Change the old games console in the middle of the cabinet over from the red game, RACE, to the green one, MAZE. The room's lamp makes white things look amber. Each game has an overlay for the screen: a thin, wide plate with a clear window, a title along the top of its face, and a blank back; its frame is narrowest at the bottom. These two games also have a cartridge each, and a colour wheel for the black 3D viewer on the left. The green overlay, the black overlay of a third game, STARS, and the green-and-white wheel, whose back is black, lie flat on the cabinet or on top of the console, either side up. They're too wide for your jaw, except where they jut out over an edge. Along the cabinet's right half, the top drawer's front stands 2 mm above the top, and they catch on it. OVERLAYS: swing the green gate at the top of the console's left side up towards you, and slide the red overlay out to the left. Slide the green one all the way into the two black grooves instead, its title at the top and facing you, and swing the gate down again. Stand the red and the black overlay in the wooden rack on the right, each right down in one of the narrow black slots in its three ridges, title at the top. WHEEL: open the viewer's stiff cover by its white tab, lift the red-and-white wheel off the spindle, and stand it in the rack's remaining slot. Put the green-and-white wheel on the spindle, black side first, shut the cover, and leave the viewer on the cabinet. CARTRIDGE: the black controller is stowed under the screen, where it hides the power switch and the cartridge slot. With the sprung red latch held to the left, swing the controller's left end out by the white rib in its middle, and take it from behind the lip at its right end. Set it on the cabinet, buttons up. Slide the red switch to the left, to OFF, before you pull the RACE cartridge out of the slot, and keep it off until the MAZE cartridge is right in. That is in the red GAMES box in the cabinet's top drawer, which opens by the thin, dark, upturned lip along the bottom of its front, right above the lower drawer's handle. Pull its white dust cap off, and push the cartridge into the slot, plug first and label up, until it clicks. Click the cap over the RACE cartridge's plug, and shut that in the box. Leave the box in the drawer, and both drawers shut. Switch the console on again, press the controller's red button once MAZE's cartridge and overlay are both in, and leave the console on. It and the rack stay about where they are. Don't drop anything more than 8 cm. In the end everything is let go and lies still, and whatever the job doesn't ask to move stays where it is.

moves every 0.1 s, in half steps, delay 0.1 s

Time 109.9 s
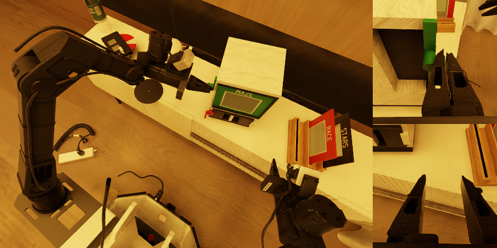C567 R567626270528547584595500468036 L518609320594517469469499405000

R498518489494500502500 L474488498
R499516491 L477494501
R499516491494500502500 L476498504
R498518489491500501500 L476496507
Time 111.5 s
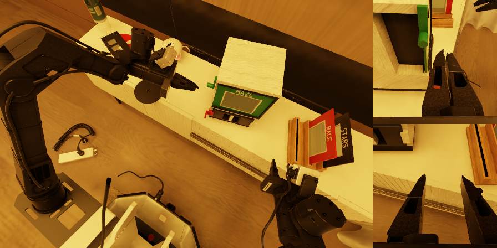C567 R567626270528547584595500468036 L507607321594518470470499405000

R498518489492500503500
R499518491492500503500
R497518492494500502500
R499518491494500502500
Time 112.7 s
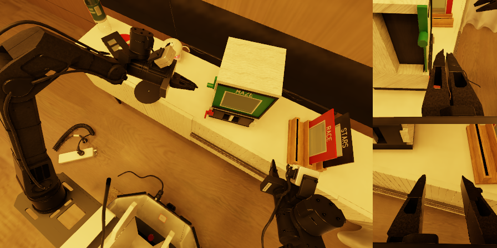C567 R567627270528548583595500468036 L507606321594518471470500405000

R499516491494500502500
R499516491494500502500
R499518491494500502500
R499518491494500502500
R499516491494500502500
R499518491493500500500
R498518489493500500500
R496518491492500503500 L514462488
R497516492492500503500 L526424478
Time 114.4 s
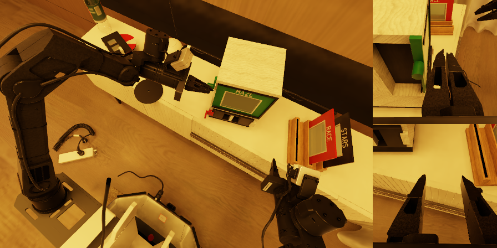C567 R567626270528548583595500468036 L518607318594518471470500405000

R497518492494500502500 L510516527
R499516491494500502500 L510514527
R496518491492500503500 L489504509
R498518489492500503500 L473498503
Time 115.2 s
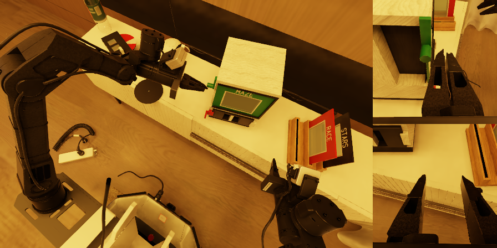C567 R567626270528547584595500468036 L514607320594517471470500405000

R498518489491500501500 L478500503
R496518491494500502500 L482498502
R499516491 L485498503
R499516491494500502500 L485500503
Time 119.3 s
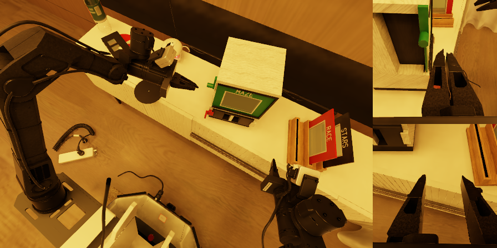C567 R567626270528547584595500469036 L507607321594518471470500404000

R499518491491502501500
R498518489491500501500
R496518491494500502500
R499516491
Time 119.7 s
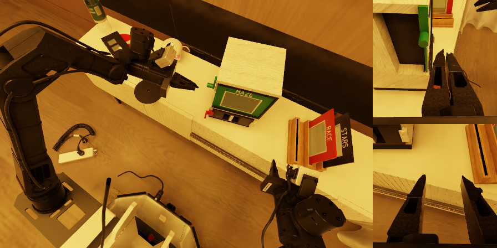C567 R567627270528548583595500468036 L507607321594518471470500404000

R497516492494500502500
R496518491492500503500
R496518491492498503500
R496518491494498502500
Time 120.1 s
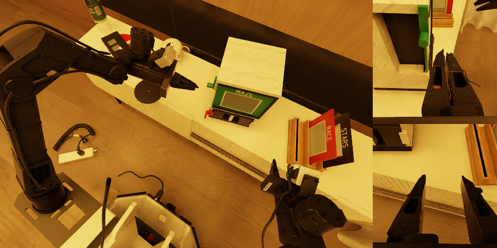C567 R567627270528548583595500468036 L507607321594518471470500404000

R498518489494500502500
R497516492494500502500
R496518491492500503500
R496518491494500502500
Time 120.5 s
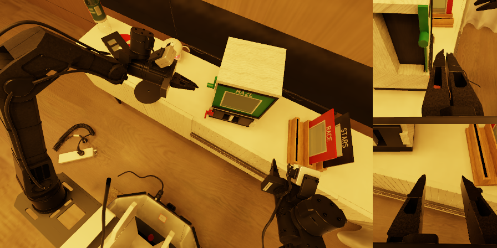C567 R567626270528547584595500468036 L507607321594518471470500404000

R498518489494500502500
R499518491494500502500
R498518489491500501500
R496518491491500501500
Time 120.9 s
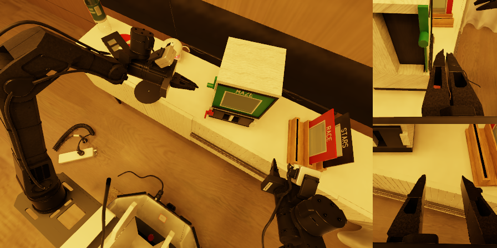C567 R567626270528547584595500468036 L507607321594518471470500404000

R496518491492500503500
R497516492494500502500
R497516492494498502500
R481526515497496499500 L501510502509504496540
R465538538499494496500 L504522502519506492540
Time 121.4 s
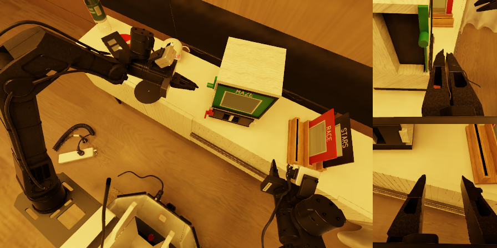C567 R567626270528547584595500468036 L507606321594517470470502405006

R455548544499490496500 L505528504519506492535
R452556546497492502500 L504534502517506493515
R454556550496496505500 L502532503522508493500
R458550545495496503500 L502528503520506494500
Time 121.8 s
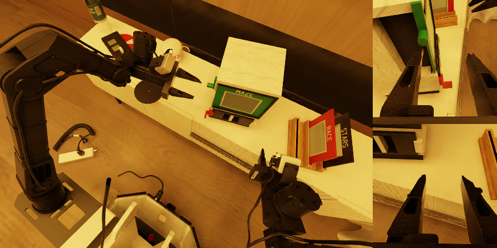C567 R560630282527541587596499471036 L508611321593516468465522409046

R457552543495498503500 L503528505517506493500
R454552547496500505500 L503528505522506490500
R455550544496498505500 L503528505519506492500
R454552543495498503500 L502528503519506492500
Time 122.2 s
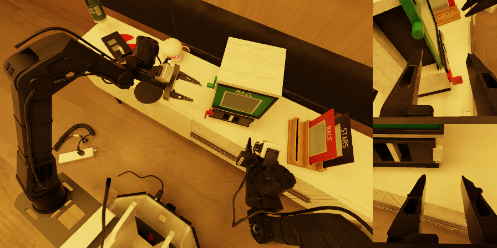C567 R553636291527540588596501471036 L509615322593515466463537415046

R452552546495500503500 L503530505522506493500
R454548543494500502500 L503528505519504492500
R451548542492500498500 L502526503519506492500
R449548546492498496500 L502528503523506492500
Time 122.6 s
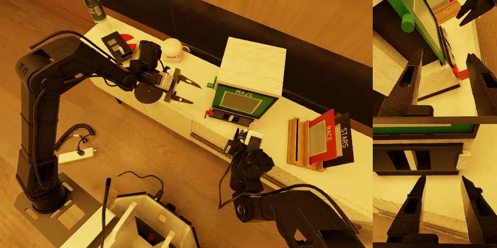C567 R547640301529539587595502468036 L509619322592514464462553424046

R451546542494496494500 L502528503517504493500
R469540518493498497500 L502530503522506490500
R484532498493498500500 L502536503530508487500
R493524493493498500500 L502542503528508488500
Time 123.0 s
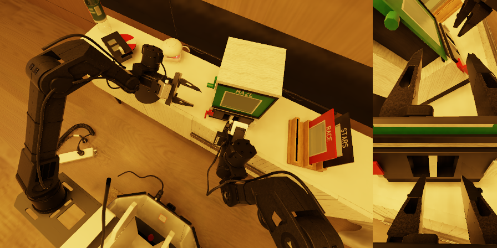C567 R541644307529539587595500468036 L509625322592514462464569437046

R496520493493498500500 L502540503530508487500
R496520493493498500500 L504538502530508487500
R496518493493498500500 L505536504529508486500
R497518492493498500500 L504536502529508486500
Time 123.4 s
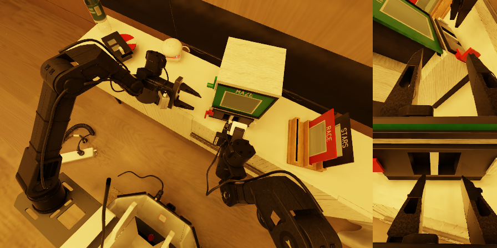C567 R541644307529539587595500468036 L510631322590513459468585457046

R497518492494498499500 L502538503531508485500
R497516492 L502536503531508485500
R497518492493500500500 L503536505529506486500
R497518492493500500500 L504524502516504492500
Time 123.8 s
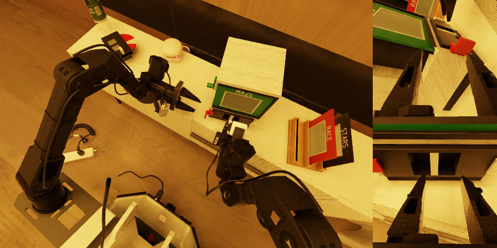C567 R541644307529539587595500468036 L510637322590513457477595480046

R496518493493498500500 L503522501514504493500
R496516493 L501520502518504491500
R496516493 L501522502516504492500
R497516492 L501518502509504496500
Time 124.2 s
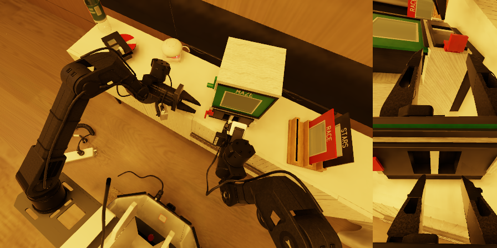C567 R541644307529539587595500468036 L511641322589512456483598492046

R497516492 L501516502509504496500
R497516492 L502516503513504494500
R497516492 L501520502514504493500
R497516492 L501520502513504491500
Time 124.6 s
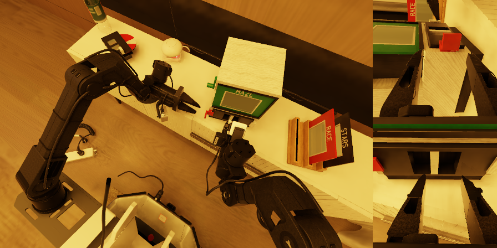C567 R541644307529540587595499468036 L511643322588512455487599502046

R498514494 L501514502507502496500
R499510496 L501510502
R501508497 L501504502
R499506498
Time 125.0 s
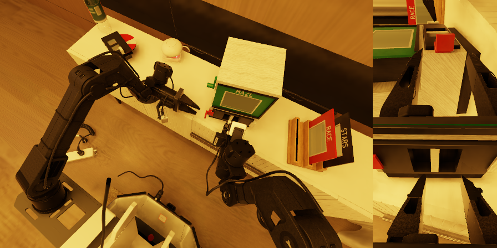C567 R541645307529540587595499469036 L511644322588512454489599505046

R501506497 L501504502
R501506497 L501504502
R501504497
R499504498
R499506498
R499506498
R501504497
R501504497
R499504498
R501506497
R501506497
R501504497
R501504497
R501504497
R499506498
R501506497
R501504497
R502504499
R500504500
hold
R500502522511498498500 L519506482
R500502540520498494500 L540510466
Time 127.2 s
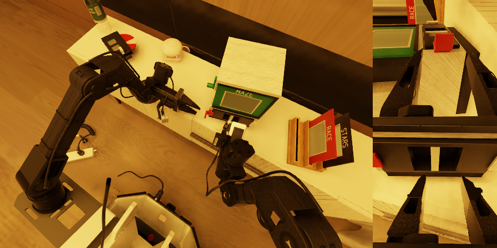C567 R540644308528538588595500470036 L512645322588513455489599506046

R502508532516498495500 L535508465
R504520524508498497500 L531502475
R507516529508500497500 L534498487
R508510523508502497500 L527496490
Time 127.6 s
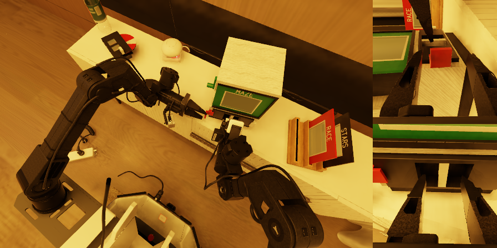C567 R541645314528529592596500471036 L519646318588512455489599506046

R506514520 L513496491
R507516522502500499500 L502500496
R508512519 L501500497
R507510507 L501500497500498500460
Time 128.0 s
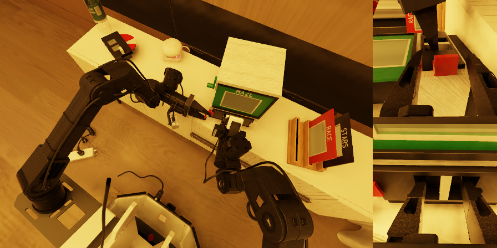C567 R541646318529526592595501470036 L520646317588512454490599506046

R504508502 L501500497500498500460
R503504501 L499500496498500501469
R503504501 L499498496498502501477
R503504501 L501498497498502501477
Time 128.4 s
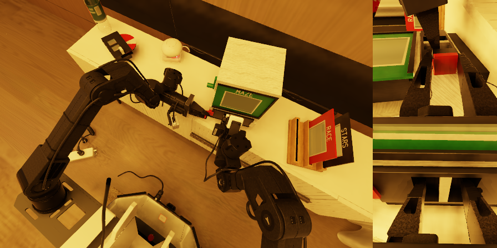C567 R542647318529526592595501470036 L521646317589512455490599507024

R503504501 L501498497498500501477
R503504501501500497465
R503502501501500497465
R500502500500500500479
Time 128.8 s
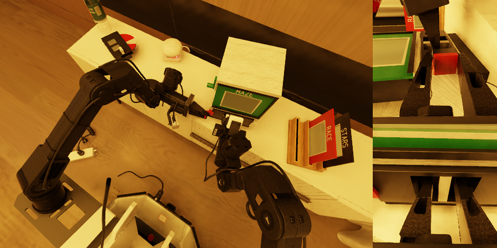C567 R542647318529526592596500470016 L521646317588512455489599506024

R502502499500500500491
R503500501500500500491
R503500501500500500491
L493500500
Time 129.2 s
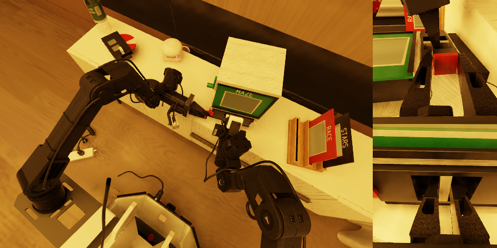C567 R542647318528526592596500471010 L521646317589512455489599506024

L488498503
L484498505
L489496502
L488496503
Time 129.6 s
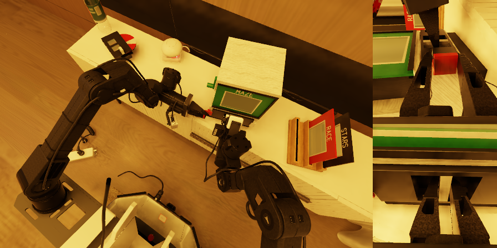C567 R542647318528526592596500471010 L519646318589512455489599506024

L485498503
L485498503
L491498501
L494496499
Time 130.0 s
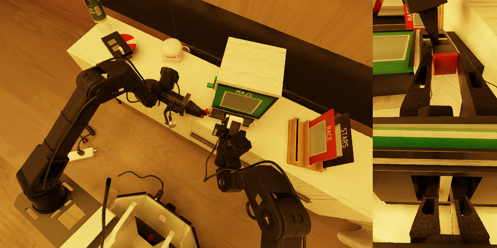C567 R542647318528526592596500471010 L517646318589513456489599506024

L494498499
L496498501
L496498501
L494496499
L496496501
L496498501
R497498495500490500491 L494496499
R495498489500482500491 L496496501
R496498483500478500491 L496496501
R497498485499484498491 L494496499
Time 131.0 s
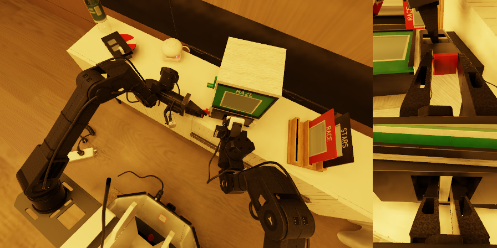C567 R541647318521525594598500479010 L517646318589513456489599506024

R496500486499484498491 L494496499
R492500484500480500491 L496498501
R493500483498478501491 L494498499
R493500486497482499491 L494498499
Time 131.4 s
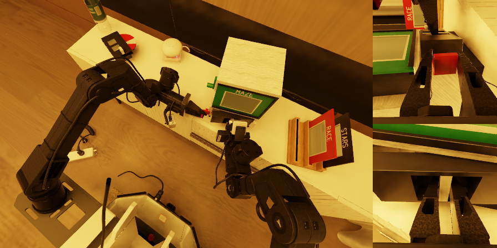C567 R541647315507525597600500493010 L517646318589513456489599506024

R488498489499486498491 L496498501
R500500500500500500491 L494496502
R500500500500500500491 L495496503
L495498503
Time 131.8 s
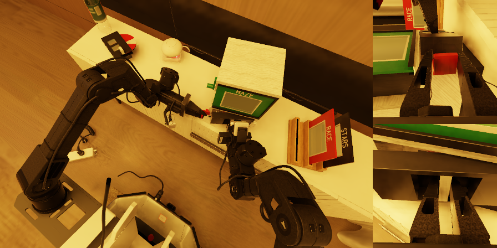C567 R541647315504525597600500496010 L517646318589513455489599506024

L495498503
L495496503
R496498493500492500491 L495496503
R491498489500486500491 L495498503
R488496486500484500491 L495498503
R483498489499488498491 L495496503
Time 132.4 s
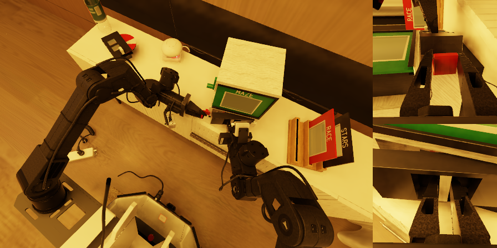C567 R541647314499525597600500501011 L517646317588512455489599505024

R478498493499492498490 L494498506
R475498495500492500490 L496498508
R471498495500492500490 L496498508
R465498497498492501490 L496498508
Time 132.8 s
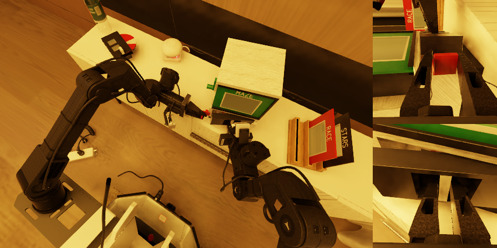C567 R540647314498525597600499502011 L517646317588512455489599505024

R460498498498490501490 L496498508
R456498498498488501490 L496498508
R456498498501488502490 L496498508
R457498497501488502490 L496498508
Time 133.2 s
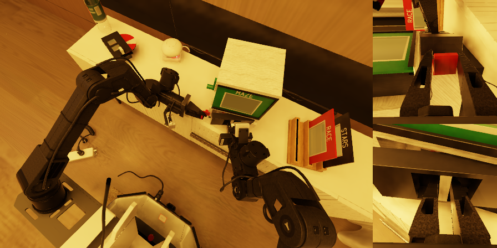C567 R540647314499526597600499502011 L517646317588512455489599505024

R457496493501490502490 L496498508
R457494485501490502490 L496498508
R456494481499490503490 L497498507
R460498479499492503490 L500498507
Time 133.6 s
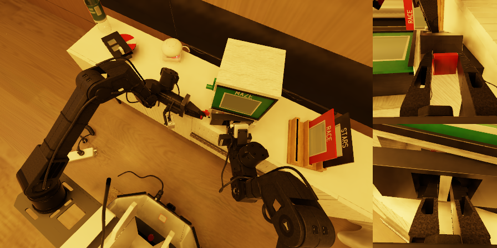C567 R540647313499525597600498501011 L516646316588512453489599504024

R500500500500500500490 L501498509
R500500500 L502498511
L503498512
R494500499 L503498512
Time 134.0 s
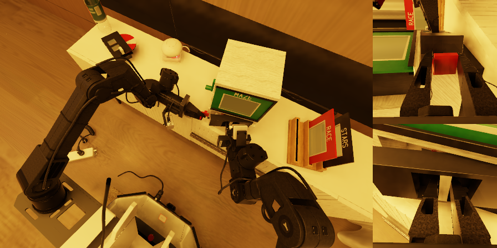C567 R539647312500525597600499501011 L516646316587511453489599504024

R494498499 L503498512
R488498501 L503498512
R482498502500494500490 L503498512
R479498504501492502490 L503500512
R474498505501492502490 L502500511
R470498505501490502490 L502498511
R464494507501488502490 L502498511
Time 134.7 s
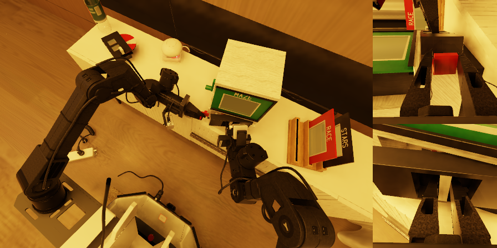C567 R539647313499526597600499501011 L516646316587511453489599504024

R459494508501486502490 L503498512
R458494506501486502490 L502498511
R500500500500500500490 L502498511
R500500500 L502500511
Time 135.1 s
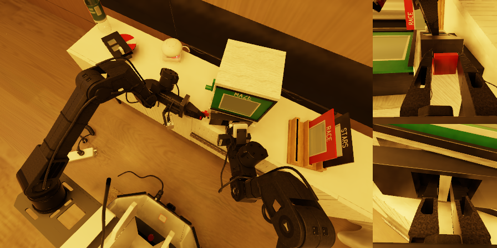C567 R539647313499526596600498501011 L516646316587511453489599504024

R496500501 L502500511
R493500500 L502498511
R487498502500496500490 L502498511
R481498503 L502498511
R478498503501494502490 L502498511
R473496503501492502490 L502500511
R466496503501490502490 L502498511
R462496504502488503490 L502498511
R457494504502486503490 L502498511
R453494505502486503490 L502498511
R455494504502486503490 L502498511
R455494504502486503490 L503498508
R457494497502488503490 L503498508
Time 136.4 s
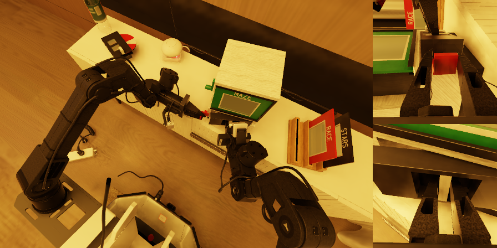C567 R539647314499526596600499502011 L516646316588512453489599504024

R458494492502488503490 L503498508
R458494487502490503490 L503498508
R457494483502490503490 L503498508
R500500500500500500490 L503498508
R500500500 L502498511
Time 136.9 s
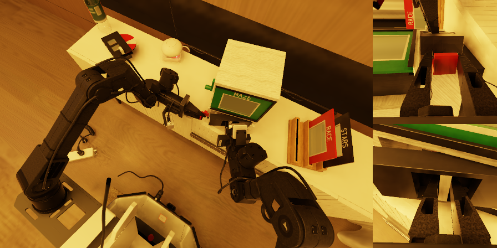C567 R538647312499526597600499502011 L516646316587512453489599504024

L502500511
R494500499 L502498511
R496500501 L502498511
R491500501 L502500511
R487500502 L502498511
R481498503 L502498511
R477498505 L502498511
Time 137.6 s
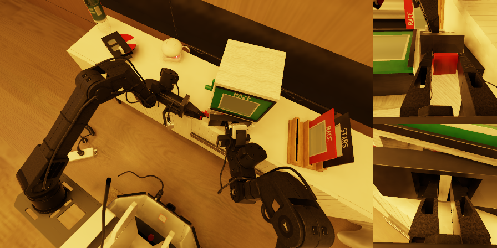C567 R538647313499526597600498501011 L516646316587512453489599504024

R474496505 L502500511
R473496506 L502498511
R474498505 L502498511
R478498503 L502500511
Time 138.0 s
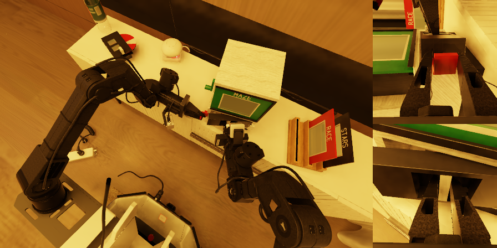C567 R537647313501526597600498500011 L516646316587512453489599504024

R482496502 L502498511
R482498502 L502498511
R482496502 L502500511
R482496502 L502498511
R482496502 L502498511
R482496502 L502500511
R482496502 L502498511
R485498503 L502498511
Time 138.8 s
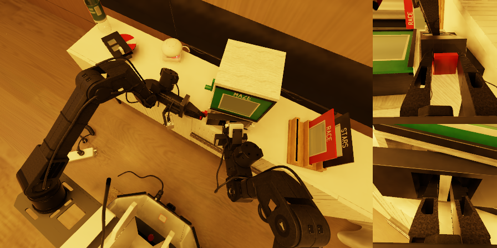C567 R536647313500526597600498500011 L516646316587512453489599504024

R488498501 L502498511
R489496502 L502498511
R489498502 L502498511
R488496496 L502498511
R486494490 L502498511
R487494487503498501490 L502498511
R491496487 L502498511
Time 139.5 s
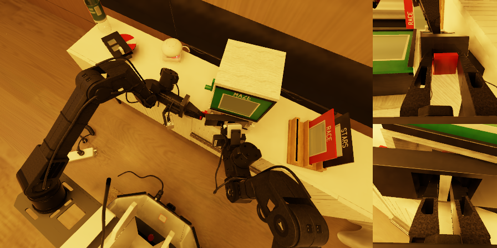C567 R535647313499526597600498501011 L516646316587512453489599504024

R493496486 L502500511
R497496488 L502498511
R497496488 L502498511
R500496486 L502498511
